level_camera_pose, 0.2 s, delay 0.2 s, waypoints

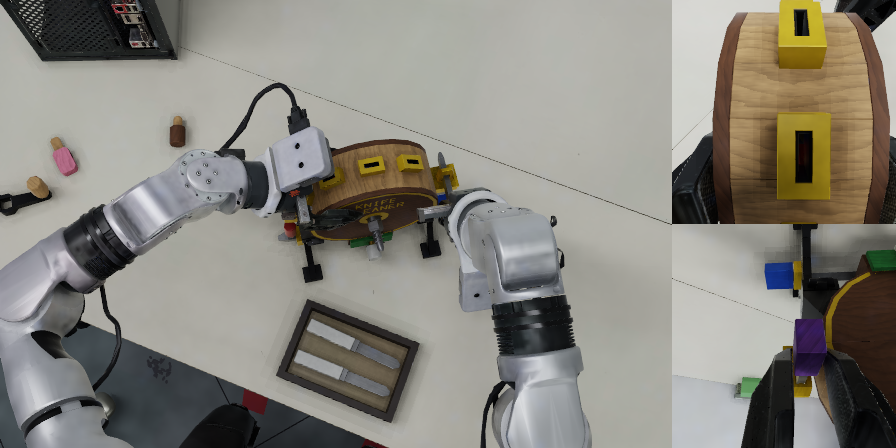R 131 789 270, -9 88 47, -99 -1 -17, 14. L 12 777 291, 84 51 17, 20 0 -98, 62. Camera 942, 0 95 30, 100 0 0
R533697318491588547401499483014 L503694323584551517520500402062

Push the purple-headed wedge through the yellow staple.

R533697320492587549401500483000 L503695322585550515518499402022
